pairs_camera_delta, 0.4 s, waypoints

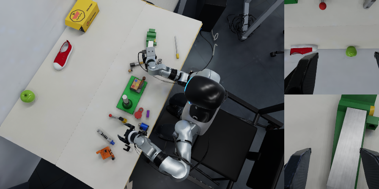R 36 -259 1190, -15 -70 69, 99 -14 7, 49. L -102 183 978, -63 -18 75, -48 86 -19, 58. Camera 1159, 0 -24 -97

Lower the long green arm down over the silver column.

R: position x=+14 y=-21 z=+18 rotation rx=+4.5 ry=+5.4 rz=+14.7 grip=+1 | L: position x=+0 y=-1 z=+0 rotation rx=+0.0 ry=+0.0 rz=+0.1 grip=+1
